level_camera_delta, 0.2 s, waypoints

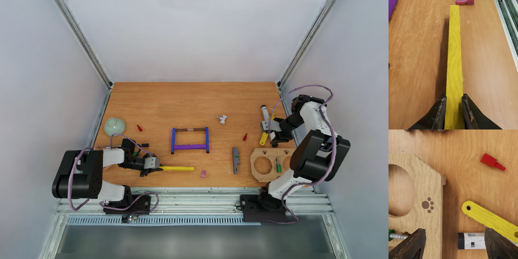R 366 727 385, -29 96 -1, -3 0 100, 54. L -163 826 266, 82 57 1, 0 1 -100, 14. Camera 858, 0 86 51, 100 0 0

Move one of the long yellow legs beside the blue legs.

R500500500500500500500 L506504489498500491486
